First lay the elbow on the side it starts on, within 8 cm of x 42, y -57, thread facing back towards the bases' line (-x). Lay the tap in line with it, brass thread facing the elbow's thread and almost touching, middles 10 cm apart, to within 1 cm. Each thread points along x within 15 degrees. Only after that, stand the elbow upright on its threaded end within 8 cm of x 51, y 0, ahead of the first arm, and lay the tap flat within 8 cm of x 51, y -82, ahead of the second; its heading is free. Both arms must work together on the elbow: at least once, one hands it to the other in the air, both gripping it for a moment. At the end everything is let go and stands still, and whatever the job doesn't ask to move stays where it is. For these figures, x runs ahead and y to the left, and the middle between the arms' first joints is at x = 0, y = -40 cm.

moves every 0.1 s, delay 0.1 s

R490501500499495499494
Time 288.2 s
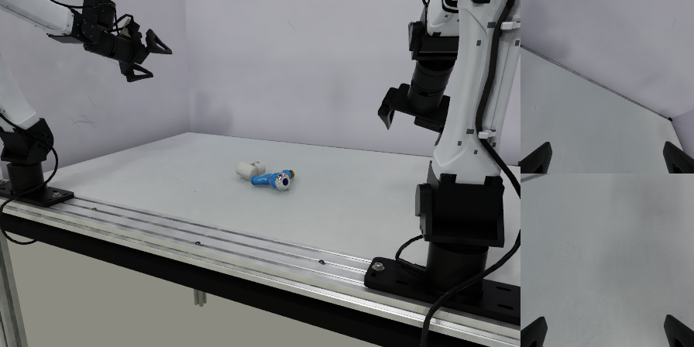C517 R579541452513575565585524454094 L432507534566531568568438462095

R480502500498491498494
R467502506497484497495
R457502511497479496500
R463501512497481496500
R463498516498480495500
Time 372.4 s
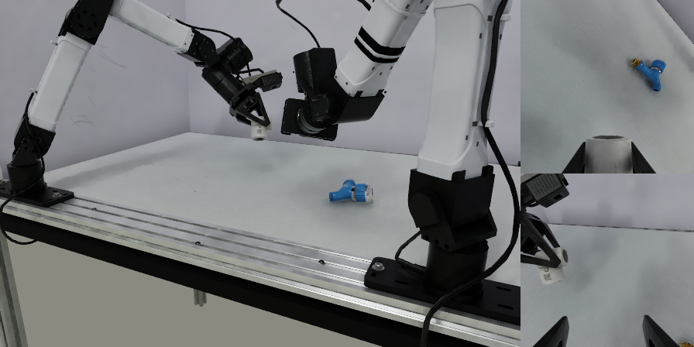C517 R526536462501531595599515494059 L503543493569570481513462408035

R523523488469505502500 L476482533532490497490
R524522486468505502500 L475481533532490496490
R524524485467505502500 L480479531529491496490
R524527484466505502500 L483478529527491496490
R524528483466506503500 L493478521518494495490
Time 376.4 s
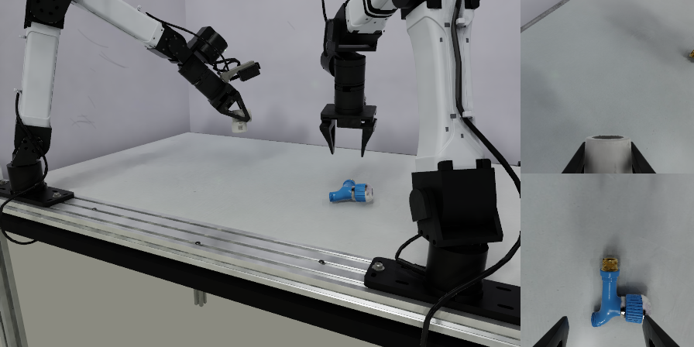C517 R547552455509598520593498463059 L493539503570569518523502403035

R501506497 L503499501
R501506497 L503499501
R501504497 L503499501
R501503497 L502499502
R500502498 L502499502
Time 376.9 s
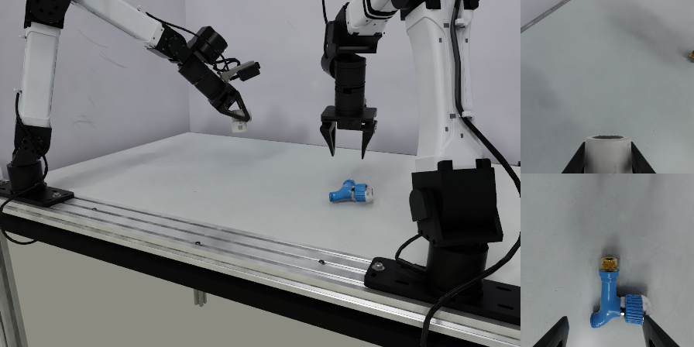C517 R548553455509598518593498463059 L493539504570569518524502403035

R500502498 L502499502
R500502498 L502499501
R500502498 L502499501
R500502498 L502499501
R500502498 L502499502
R500501499 L502499502
R500501499 L502499501
L503499501
L503499501
L502499501
L502499501
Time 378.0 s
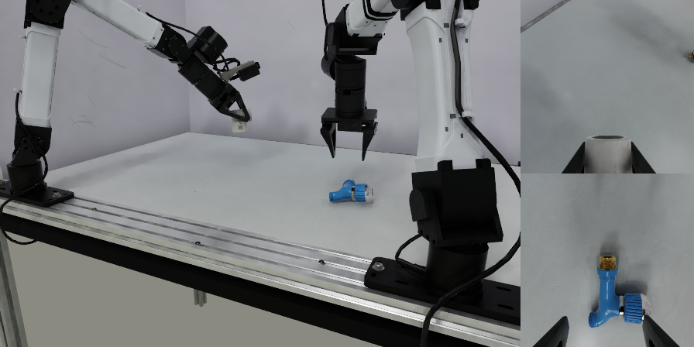C517 R548554454509598517593498463059 L492539504570569518524502403035

L502499501
L492500509500496500490
L482501517499493500490
L472501526499489501490
L464503533499486501490
L462506532499486502490
L463511530498486503490
L463512530498487503490
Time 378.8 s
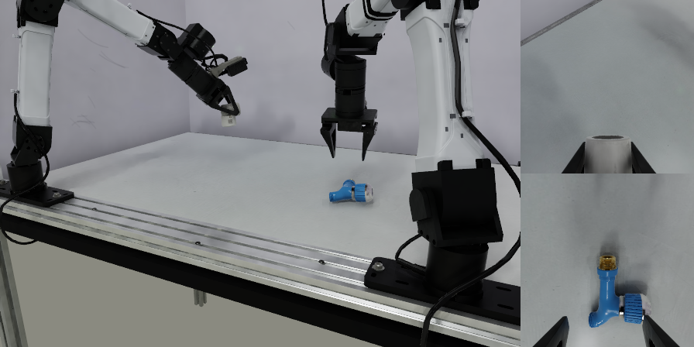C517 R548554454509598517593498463059 L482537516567568529539502408035

L465513529498487503490
L464513530498487503490
L464514531498487502490
L466514529498487502490
R501504502 L466518530498487502490
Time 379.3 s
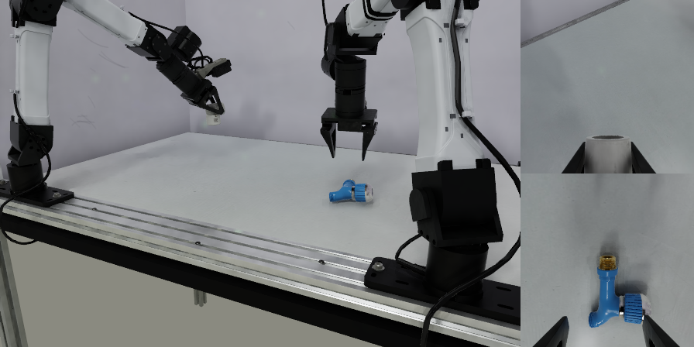C517 R548554454509598517593498463059 L470538529560569540554502416035

R502510503501501500500 L467521530497487503490
R502514504 L469525528497488503490
R504520506501502500500 L468529529496487503490
R505523509502503500500 L467534530495487504490
R505524511502504500500 L468538528495487504490
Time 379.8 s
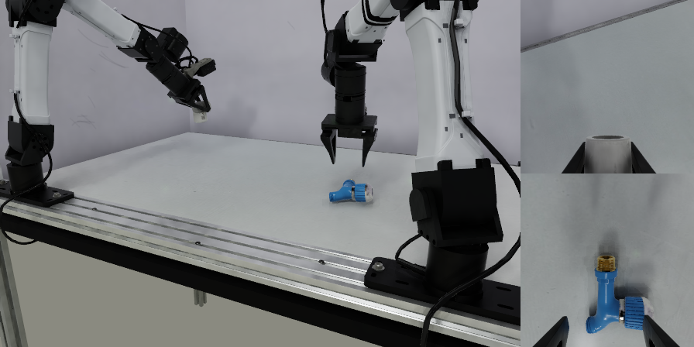C517 R548559454510598516592497462059 L459539542554568550567502425035

R505525511502504500500 L467542528494487504490
R504525511503503499500 L468543527495486504490
R504524510503502499500 L470544525495487503490
R505522509 L472550521495490503490
R505518510502501499500 L475553517495493503490
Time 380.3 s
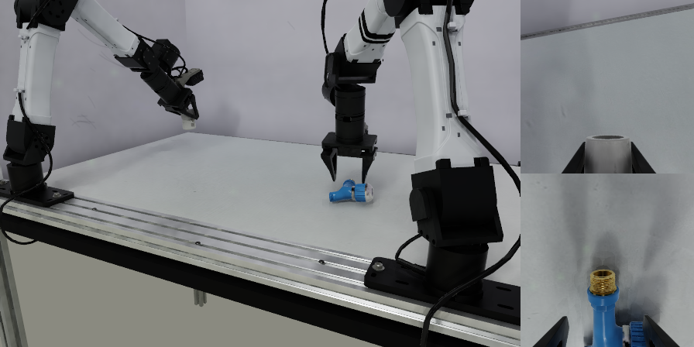C517 R549569455510598515591497459059 L448547553544570557578502437035

R505514509 L478553513496496502490
R504510508 L483546508496498502490
R504509506 L488541503497500502490
R504508504 L493536500497501501490
R504508503501500499500 L495535497497502501490
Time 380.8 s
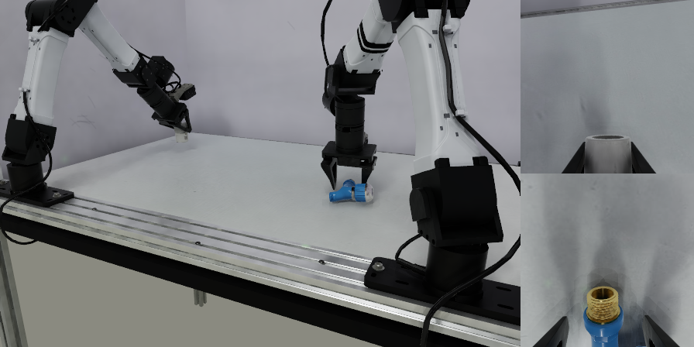C517 R549573456510598516591498459059 L442557559540570559581502442035

R504508503 L495536495496502502490
R504507503 L494535494495502502490
R504506503 L494532494496503502490
R502502504 L496524494496502502490
R500498506501499499500 L498517495497502502490
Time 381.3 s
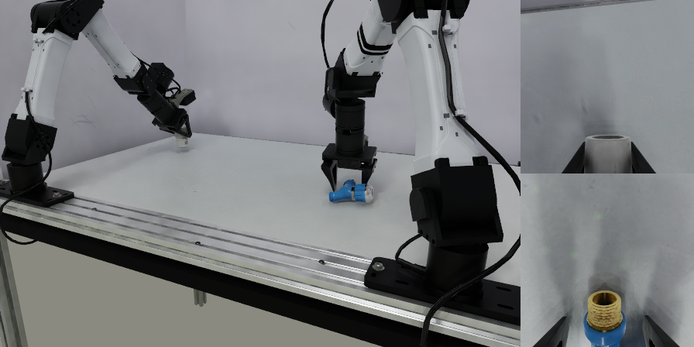C517 R550573456510598516591498459059 L442561560541570559581502442035

R500498506 L499516494497502502490
R500499506 L499516494497502502490
R500499506 L498516494497502502490
R500499506 L498516494497502502490
R500499506 L498516494497502502490
R500499506 L499516494497502502490
R500498506 L499516494497502502490
R500499505 L498516494497501502490
R501499503 L498516494497501502490
R501499503 L498516494496501502490
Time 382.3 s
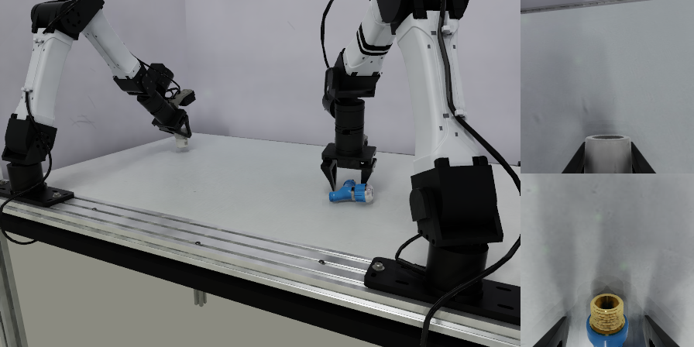C517 R550573457510598516591498459059 L442561560541570559581502442035

R501499503 L498516494496501502490
R501499503 L498517494496501502490
R501499503 L498517494496501502490
R501499503 L498516494496501502490
R501499502 L498516494496501502490
R501499502 L498516494496501502490
R501499501 L498516494496501502490
R501499501 L498516494496501502490
R501499502 L498515494497501502490
R501499502 L499512494497501501490
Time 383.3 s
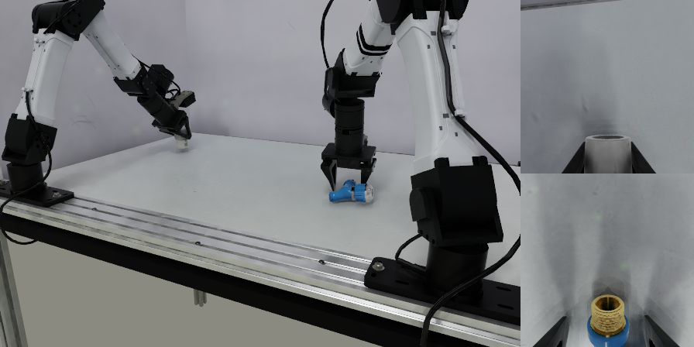C517 R549573457510598516591498459059 L442563560540571558581502442035

R501499501 L499508495
L500505496
L499505496
L499504496
L499505496
L499505496
L499505496
L499505496
L499505496
L499504497
L500502498
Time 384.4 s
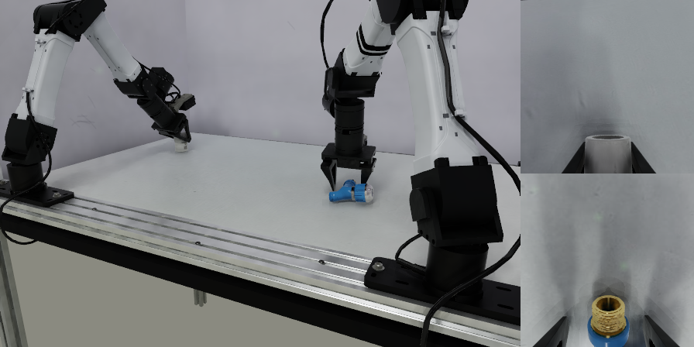C517 R549573457510598517591498459059 L441564559540572557581501441035

L500502498
L500502498
L500503498
L499502498
R498500499 L499503498
R498500499 L500502498
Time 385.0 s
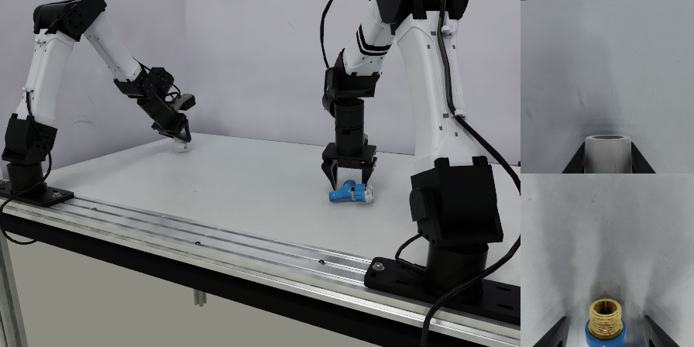C517 R550573458512598517591497459059 L441564559540572557581502441035

R498500499 L500502498
R498500499 L499502498
R498500499 L499503498
R498500499499500502460 L499503498499501501533
R498500499499500502460 L500502498499501500533
R498500499499500502460 L499502498499500500531
R498500499499500502473 L499503499
R498500499499500502473 L498503499
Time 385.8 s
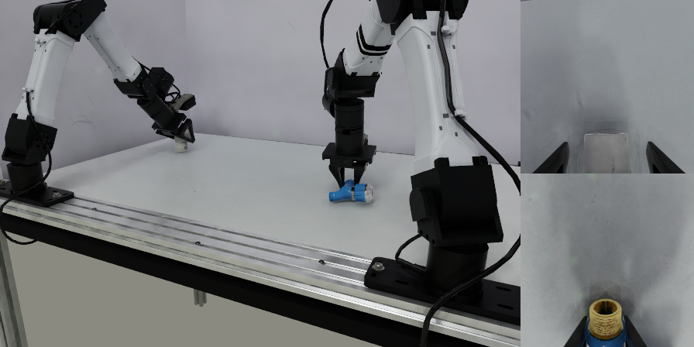C517 R550573458512598517591497459027 L442565559541572557580501441066

R498500499499500502473 L499502499
R498500499 L499502499
R500486501500500501490 L493498492499500501500
R503473503501500501490 L487493485498500502500
R519457505501499501490 L483477478
R534444507502499502490 L481454477
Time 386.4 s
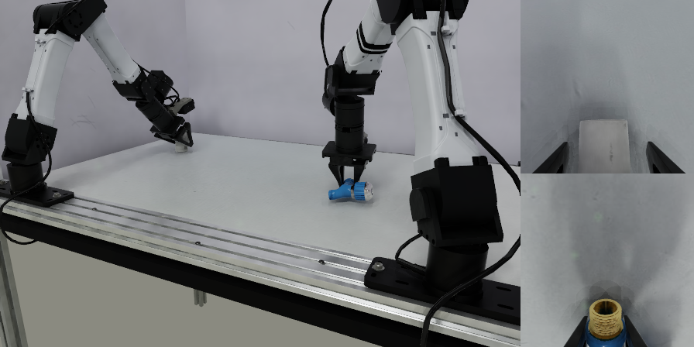C517 R550571458510598516591497459027 L439568555539575553580501440066

R541449506 L484438483
R537457503 L488441487503500498500
R525469499502497500490 L489458487
R513478498501496500490 L491475488
R505483499502497499490 L493478491
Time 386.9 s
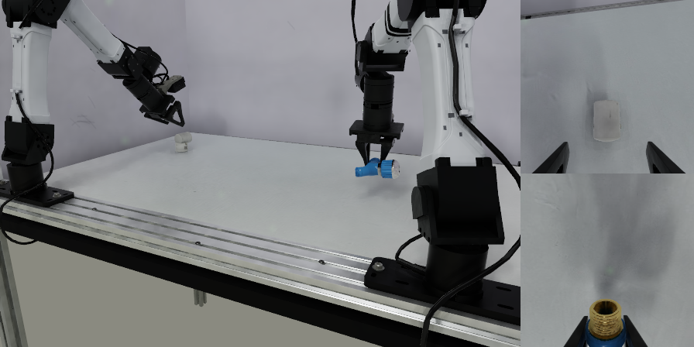C517 R564561460509599515591498458027 L435550550541572556580501440066

R502485501503498499490 L495475495500500500500
R502487501503499499490 L497470499
R501488501503499499490 L498467502503500498500
R501489501503500498490 L499466504504500498500
R501489501503500498490 L499469504504500498500
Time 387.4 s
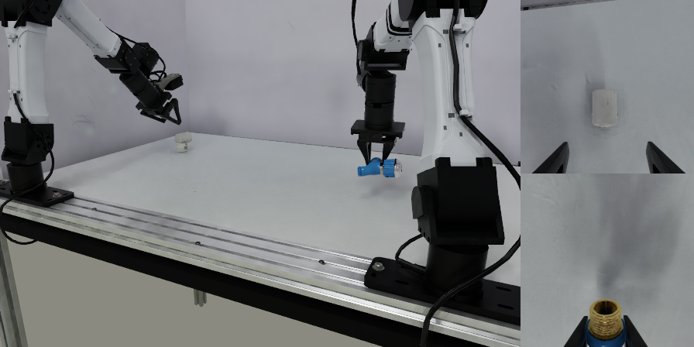C517 R564561460509599514591498459027 L434547548541573554580500440066

R501489501503500498490 L499477503503500499500
R501489501503500498490 L500483502502499500500
R502489501503500498490 L500485502
R501489501503500498490 L500484503
R501489501503500498490 L500484503
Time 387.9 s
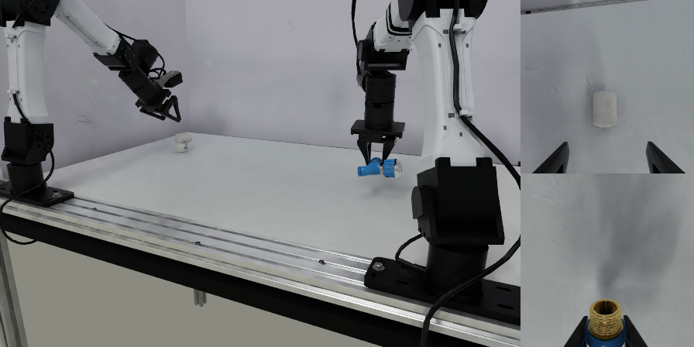C517 R564561460509599515591498459027 L434547548540574554580500440066

R501489501503500498490 L499484503503499500500
R502489501503500498490 L499484503503499500500
R501489501503500498490 L499484503503499500500
R501490501503500499490 L500484503
R501490501 L500484503
R501491501 L499484503503499500500
R501491500 L499484504503498500500
R501491500 L499484504503498499500
R501491501 L499484504503499499500
R501491500 L499484504503498499500
R501492500 L500484503503499499500
R501492500 L500484503503499499500
R501492500 L500484503503499499500
R501492500 L500484503503499499500
R501493500 L500484503503499499500
R501496500 L500484503503499499500
L500484503503499499500
